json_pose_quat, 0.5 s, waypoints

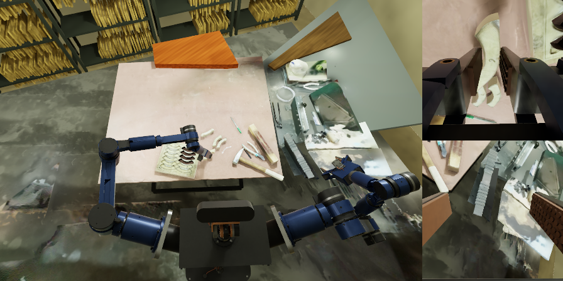R 244 -505 348, 59 -1 -81, 49 -80 36, 74. L 441 50 60, 27 -19 -94, 54 84 -2, 18. Camera -123 43 1332, 46 -1 -89, -4 -100 0
{"right": {"position": [0.244, -0.505, 0.348], "rotation": [0.102, 0.902, 0.304, 0.290], "gripper": 0.074}, "left": {"position": [0.441, 0.050, 0.060], "rotation": [0.161, 0.274, 0.947, -0.055], "gripper": 0.018}}

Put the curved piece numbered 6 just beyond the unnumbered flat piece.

{"left": {"position": [0.533, 0.031, 0.062], "rotation": [0.162, 0.239, 0.956, -0.042], "gripper": 0.000}}
